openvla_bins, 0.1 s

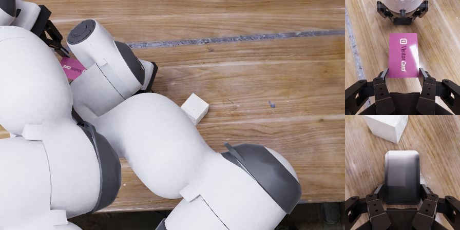R -72 -23 1070, 34 44 83, -28 89 -35, 61. L -278 -124 976, 44 45 77, -29 89 -35, 50. Camera 1006, 0 -36 -93

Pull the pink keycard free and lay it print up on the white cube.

128 128 127 128 129 128 234 128 128 128 128 128 128 121
